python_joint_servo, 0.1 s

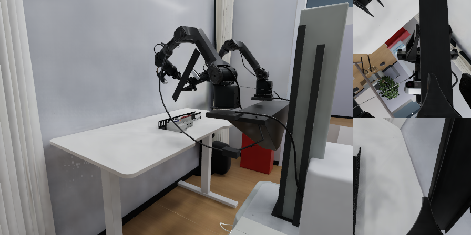R joints 3 129 -69 -71 -55 -6, 477 -112 231, 50 80 -33, 76 -23 60, 51. L joints -16 132 -103 -74 60 -32, 449 -33 301, 6 -90 -42, 77 -23 60, 33. Camera -316 1052 314, 57 -79 -21, -81 -58 0
right.servo_j([0.049, 2.244, -1.211, -1.232, -0.962, -0.108])
right.gripper.move(0.051)
left.servo_j([-0.285, 2.295, -1.797, -1.284, 1.049, -0.559])
left.gripper.move(0.033)

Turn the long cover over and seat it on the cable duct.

right.gripper.move(0.010)
left.servo_j([-0.285, 2.294, -1.788, -1.285, 1.049, -0.558])
left.gripper.move(0.034)
